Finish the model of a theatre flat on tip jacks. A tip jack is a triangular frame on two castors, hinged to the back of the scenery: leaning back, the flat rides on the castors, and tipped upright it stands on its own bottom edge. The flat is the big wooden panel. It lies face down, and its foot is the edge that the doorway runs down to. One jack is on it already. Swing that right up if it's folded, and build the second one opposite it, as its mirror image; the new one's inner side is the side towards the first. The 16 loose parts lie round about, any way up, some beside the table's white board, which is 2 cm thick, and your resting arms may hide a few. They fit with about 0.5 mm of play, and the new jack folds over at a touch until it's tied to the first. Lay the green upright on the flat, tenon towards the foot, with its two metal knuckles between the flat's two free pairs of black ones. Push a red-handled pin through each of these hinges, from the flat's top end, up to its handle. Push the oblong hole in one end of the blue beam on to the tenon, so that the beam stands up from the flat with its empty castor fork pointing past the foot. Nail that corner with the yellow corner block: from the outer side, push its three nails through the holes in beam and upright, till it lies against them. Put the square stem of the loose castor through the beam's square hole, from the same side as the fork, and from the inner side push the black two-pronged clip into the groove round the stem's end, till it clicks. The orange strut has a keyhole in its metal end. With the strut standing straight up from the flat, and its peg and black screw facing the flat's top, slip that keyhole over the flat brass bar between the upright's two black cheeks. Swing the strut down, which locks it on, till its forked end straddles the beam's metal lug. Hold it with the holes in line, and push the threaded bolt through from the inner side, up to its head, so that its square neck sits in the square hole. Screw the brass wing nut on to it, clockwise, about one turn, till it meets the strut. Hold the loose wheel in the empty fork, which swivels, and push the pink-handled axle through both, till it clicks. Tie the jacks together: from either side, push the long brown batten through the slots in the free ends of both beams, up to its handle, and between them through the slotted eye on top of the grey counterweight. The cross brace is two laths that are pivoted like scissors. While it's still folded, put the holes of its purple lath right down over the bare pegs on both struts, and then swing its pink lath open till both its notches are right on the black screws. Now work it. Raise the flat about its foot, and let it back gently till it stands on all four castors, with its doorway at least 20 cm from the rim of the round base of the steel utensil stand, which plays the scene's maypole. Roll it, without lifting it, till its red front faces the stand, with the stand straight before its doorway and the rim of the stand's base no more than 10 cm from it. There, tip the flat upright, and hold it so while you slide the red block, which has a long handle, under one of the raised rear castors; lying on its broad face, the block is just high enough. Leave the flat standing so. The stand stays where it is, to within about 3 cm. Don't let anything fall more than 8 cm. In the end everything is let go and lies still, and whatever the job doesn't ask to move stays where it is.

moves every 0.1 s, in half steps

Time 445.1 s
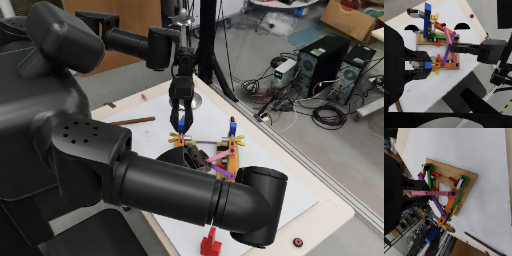C544 R514716433533572561460452578019e529626328 L492706459498597474400499506020e415638503

R500500500500500500512
R504500498500500500505
R504500498
R506500498
R506498500
R506498500
R506498500
R506498500
R504498500
R504498500
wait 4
R506468477
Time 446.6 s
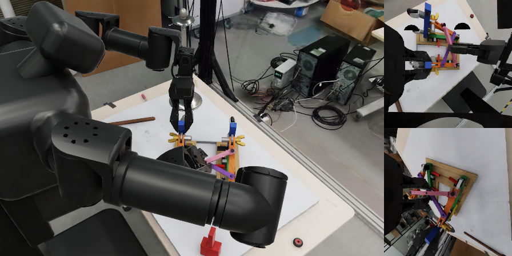C544 R514715432532572561459452578027e529625327 L492706459498597474400499506020e415638503

R509436457
R510422449
R510420449
R508450471
R504480494
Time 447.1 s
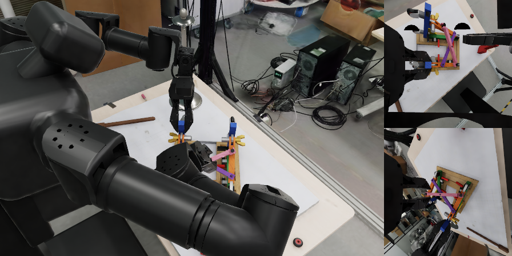C544 R517700422533572561460452578027e526616310 L492706459498597474400499506020e415638503

R496500498
R496502498
R496502498
R496502498
R496502498
R496502498
R496502498
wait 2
L491502489500506500490
L482502479500514500490
L476502472500518502490
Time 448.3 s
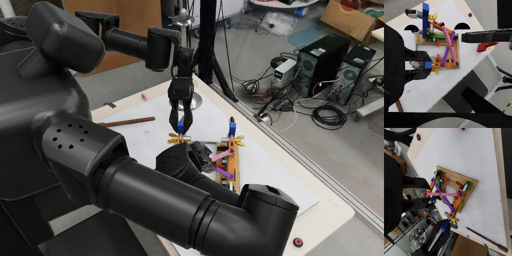C544 R516700422533572561460452578027e526616310 L491706457498597475401500510020e415639503

L471502466498518502490
L476502474498512502490
L478502478498512504490
L478502480500512504490
L478502478500512504490
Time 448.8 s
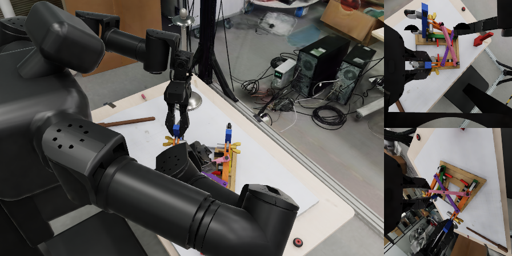C544 R516700422533572561460452578027e526616310 L488706453495597475402500519020e415639503

L483502481498508502490e504488504
L483502483498508502490e504486504
L481502481498510504490
L480502479498510504490
L480502479498510504490
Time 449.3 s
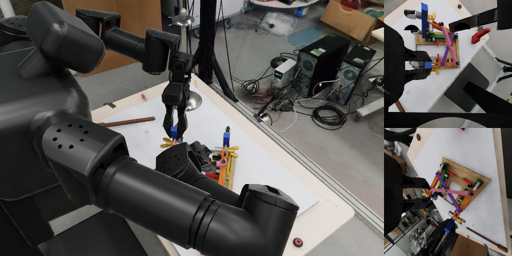C544 R516700422533572561460452578027e526616310 L487706451494597475403500524020e415637504

L480502479498510504490
L483502483500508504490
L485502487
L487502491
L489502493
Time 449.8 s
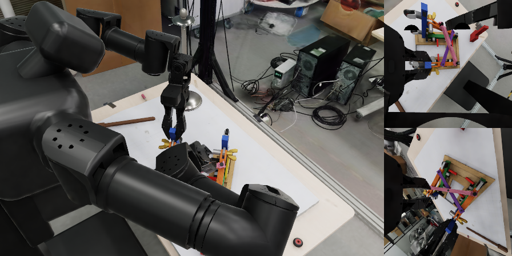C544 R516700422533572561460452578027e526616309 L486706450493597476404500526020e416637503

L489502493
L489502493
L489502493
L489502493
L489502493
L489502493
L489502493
L489502493
L489502493
R523510484497512508540 L494502494500502502517
R548522470493524515540 L498500496500500500517
R545510483497520508540 L498500496500500500514
R547506486499520508525 L500498500500500500506
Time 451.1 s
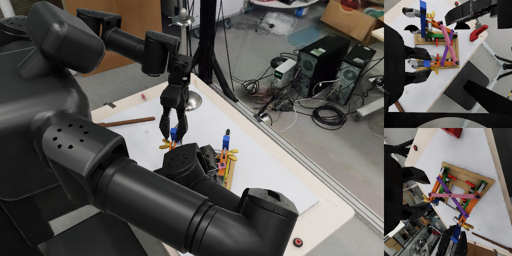C544 R521704417533577555472453583066e525616307 L485706449493597476404500527034e416637503

R556516474495526514514
R547508482497518508506
R547506484497518508500
R556514476495526512500 Le504486504
R551506486498520506500 Le504486504
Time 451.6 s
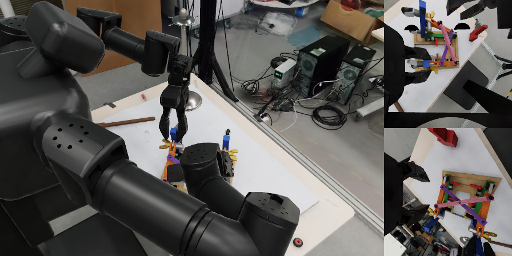C544 R533710409533584543496456590079e524616305 L485706449493597476404500527035e416636504

R547508484497518508500 L500498504
R554518474493526515500
R549506484496520506500
R541502489498514504500e496508494 L502468506
R539510483497518510500e496508494 L505440514
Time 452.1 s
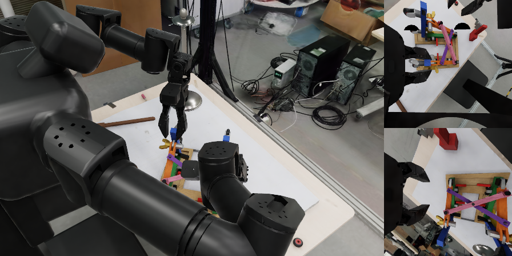C544 R542714404531589533515461591079e523616304 L485702450492597476404499527035e416634504

R550514478497522510500 L511424519
R533504489498512504500 L507456512
R539508485497516508500 L504486504
R552516474493526515500
R549508484496518506500 Le502482504
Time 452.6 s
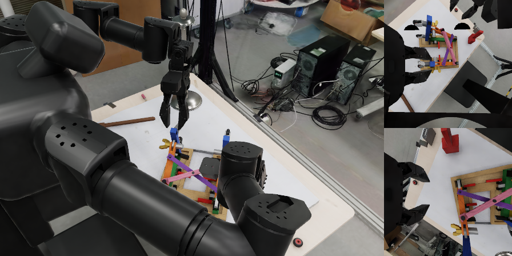C544 R552719397527593524534468588079e524616305 L486695452493597475404500527035e416631505

R545508487497518508500 Le502480504
R552518476495526514500 L500498504
R547508484497518508500
R545510483497518508500
R552518476495526514500
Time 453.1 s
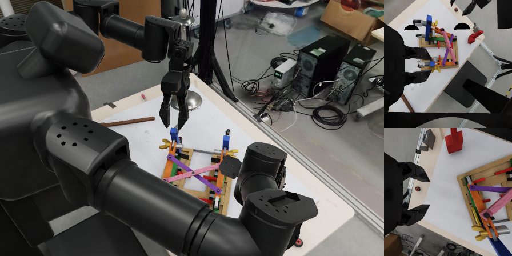C544 R561724390519597515553477581079e525617308 L486695452493597476404500527035e416628506

R547510484495518508500
R545508485495518508500
R550516478495526514500e508518523 Le502486502
R547510482497520508500e503516516 Le502484502
R539512487497516508500
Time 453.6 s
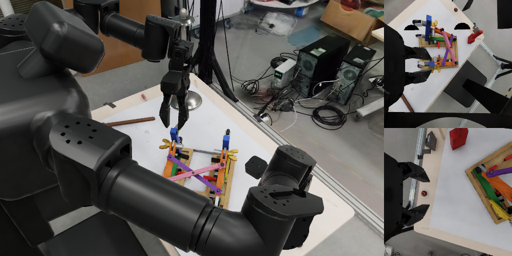C544 R571729384511599506569488572079e527620313 L486695452493597476404500527035e416626506

R539512485497518510500
R545510485497520508500
R528504494498512504500
R522502498500508504500
R522502496498510506500
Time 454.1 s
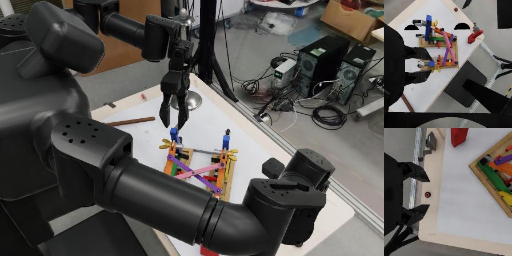C544 R578732380505600502577495563079e528621318 L486695452493597476404500527035e416626506

R524502494498512504500
R520502500500508502500
R516502499500506502500
R514500501500506504500
R514498501500506504500 Le502488502
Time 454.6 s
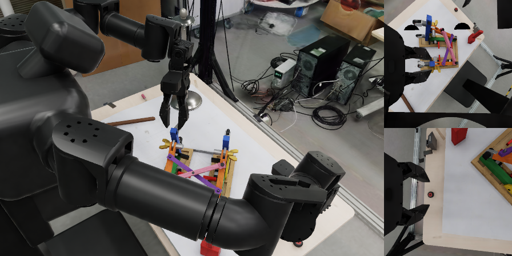C544 R582733377501600500581499558079e529623321 L486695452493597476404500527035e416626506

R514498501500506502500 Le502488502
R512500501500506502500
R508498505
R507496508
R503494510
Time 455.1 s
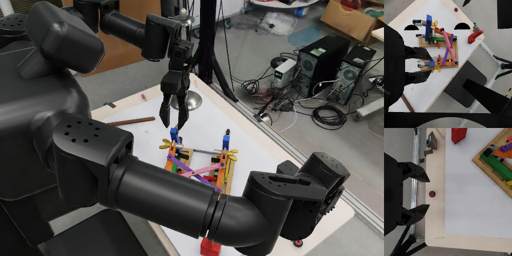C544 R583734376500600499583501556079e529624323 L486695452493597476404500527035e417625506

R503494508
R503494508
R503494508
R503494508
R503494510
R502496506
R502498504
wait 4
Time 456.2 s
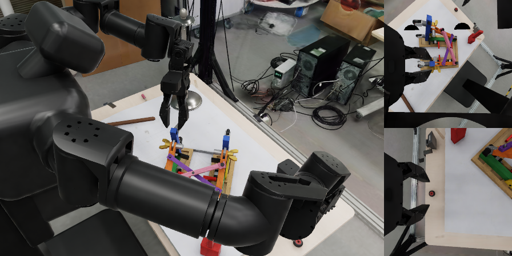C544 R583733377500600500583500556079e529624323 L486695452493597476404500527035e417625506

hold
hold
R500524502500498500485
R500544502500498500485
R496548498500498500488
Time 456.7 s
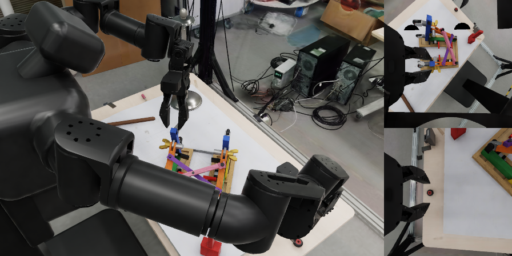C544 R584737378500600500582500557069e529626326 L486695452493597476404500527035e417625506

R498538498500500500495
R500530498
R500524500
R500520498
R500516498
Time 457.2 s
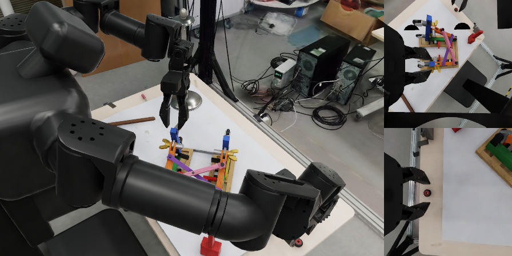C544 R584745378500600500582500557065e529630329 L486695452493597476404500527035e417625506

R500512500
R500512500
R500514500
R500514500
R500510500
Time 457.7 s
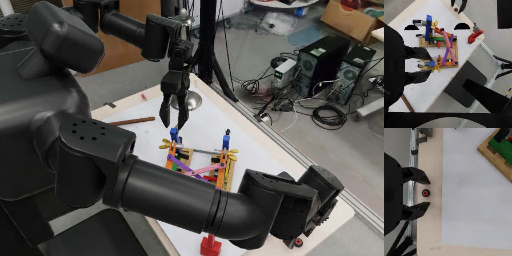C544 R584748378500600500582500557065e528632330 L486695452493597476404500527035e417625506

R500504500500500500460
R500502500500500500460
R500500500500500500460
R500500500500500500462
R500500500500500500471
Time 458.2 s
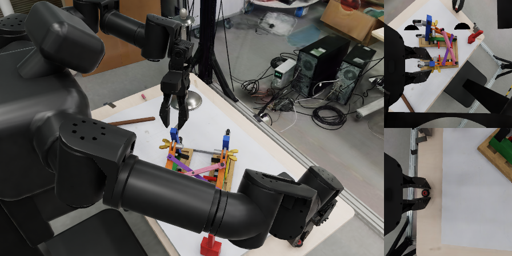C544 R584748378500600500582500557029e528632330 L486695452493597476404500527035e416625506

R500500500500500500471
R500500500500500500471
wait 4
R500460500 L487472535502492498527
R500420500 L471442570506482498527
R508436501 L474438574506482496520
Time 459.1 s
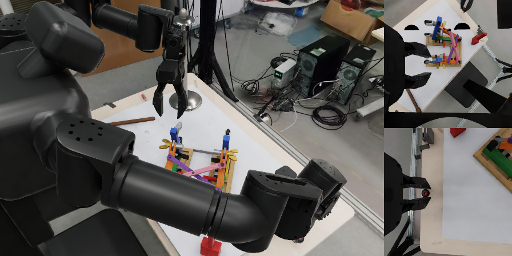C544 R583740378499600500583500556029e529628327 L482688461496597478402500519057e409622509

R506478502 L480448556504488496508
L478456552504488498500
L487470535504492498500
L485474537504490500500
L478472550504488500500
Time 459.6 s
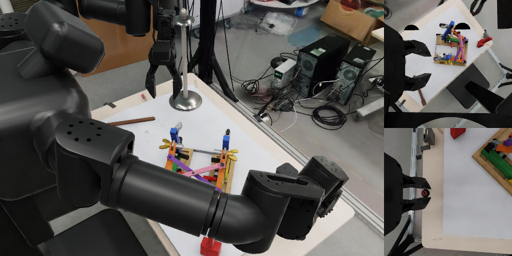C544 R584738378500600501583500556029e529626326 L478679473499598481400501509061e399617511

L479466562506484498500
L485478537504490500500
L485498539504492500500
L478514554506488500500
L473518566508484499500
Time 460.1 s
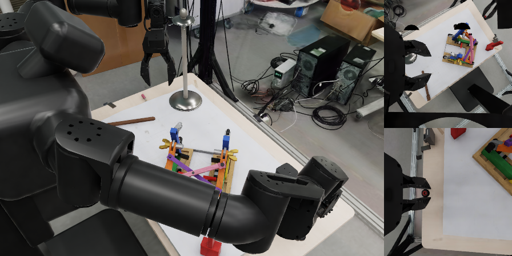C544 R584738378500600500582500557029e529626326 L474677485502599485400502499061e390616511

L481514542504490500500
L481516542504490502500
L476524554506488502500
L471528564508484501500
L481520542504490502500
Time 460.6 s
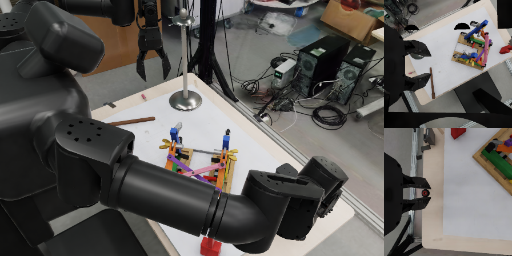C544 R584738378500600500582500557029e529626326 L468681499503600492401503489061e382616511

L481518540504490502500
L476522554508488503500
L471526564508486503500
L481520542504492502500
L479520544504490504500
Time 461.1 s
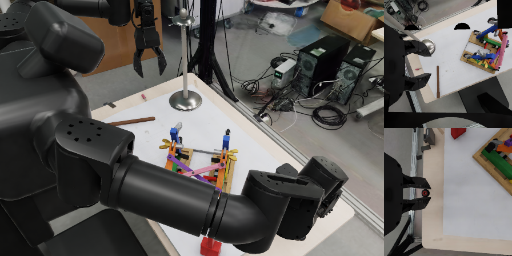C544 R584738378500600500582500557029e529626326 L463686512502600498402502479061e378617510

L476524554508488503500
L471526564508486503500
L479518540504492504500
L479522542506490504500
L476530552508490503500
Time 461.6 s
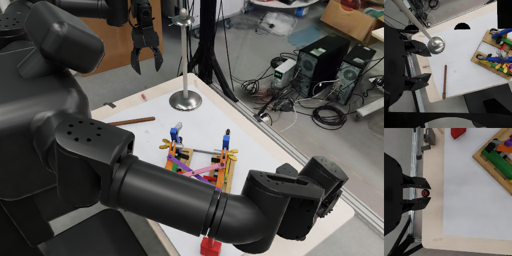C544 R584738378500600500582500557029e529626326 L458691526500600505405502470061e376618510

L471536562508488505500
L479524540504492504500
L482534531504492504500
L483550537506492504500
L477562542506492506500
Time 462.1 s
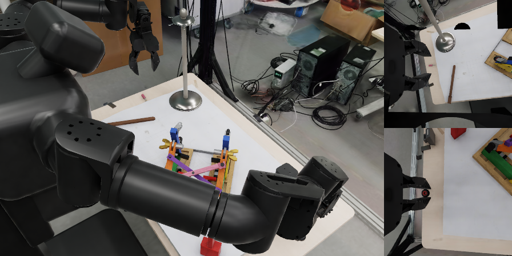C544 R584738378500600500582500557029e529626326 L453700538497599511407502463061e376619510

L484542525504494504500
L486542523504494504500
L486552533504494504500
L477564538504494506500
L482544525504496504500
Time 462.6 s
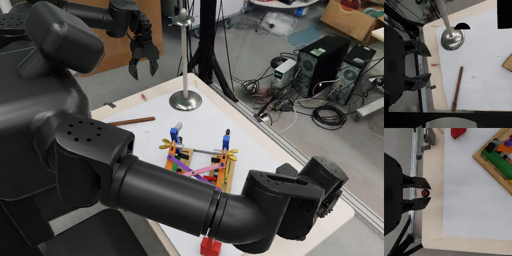C544 R584738378500600500582500557029e529626326 L450711546494599516409501458061e379622510

L484544523504494506500
L486554533506494506500
L480562534504494506500
L482544523502496504500
L485536519502496504500
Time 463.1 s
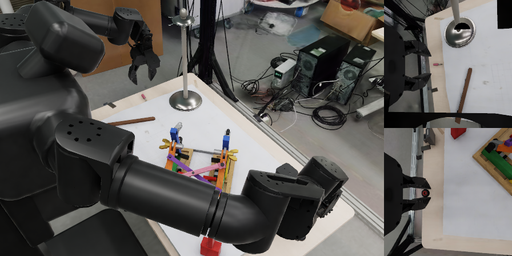C544 R584738378500600500582500557029e529626326 L447722553491598520411501454061e383626510

L489534519502496504500
L489534515502496504500
L489528513e506520498
L491524509502498502500e504518496
L492520507
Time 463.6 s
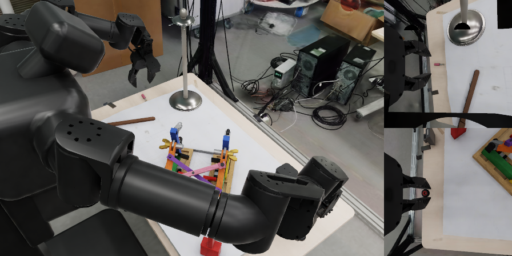C544 R584738378500600500582500557029e529626326 L445729557488597521412500452061e385629510

L496516506
L494514506500498502500
L496514504
L496514504
L494514504502498502500
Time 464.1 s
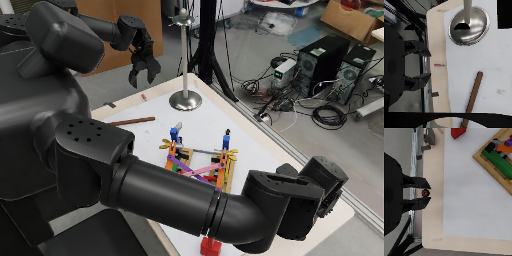C544 R584738378500600500582500557029e529626326 L445731559488597522413500451061e387630510

L496510500
L498506496
L500502496
L498502496
L498504498
